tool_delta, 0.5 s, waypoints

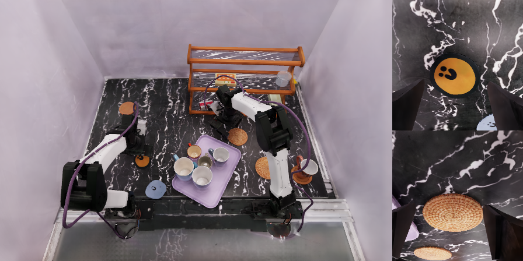R 140 917 558, -10 99 6, 62 2 78, 89. L -280 899 431, 5 94 34, 99 -1 -11, 90. Camera 942, -2 85 52, 100 3 0

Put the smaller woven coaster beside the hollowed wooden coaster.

R501504518499503502501 L499498517501501499501
